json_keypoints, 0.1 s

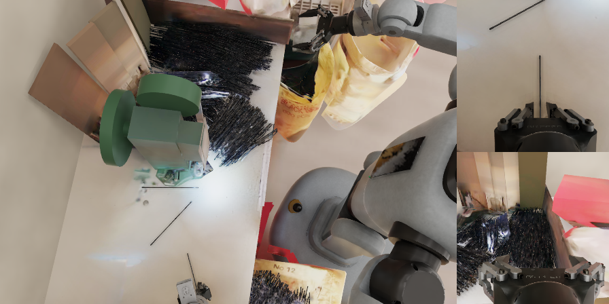R 431 -349 217, 80 21 -56, 27 -96 1, 102. L 329 446 19, 19 -18 -96, -69 -72 0, 22. Camera 287 314 1270, 12 -22 -97, -87 -49 0
{"right": {"points": [335.1, -375.1, 284.1, 414.7, -290.7, 215.9, 447.0, -408.1, 217.1]}, "left": {"points": [306.1, 467.7, 135.1, 314.4, 430.7, 19.3, 343.7, 461.2, 19.4]}}

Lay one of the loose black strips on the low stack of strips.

{"left": {"points": [306.4, 468.4, 132.2, 314.8, 431.7, 16.4, 343.7, 461.9, 16.4]}}
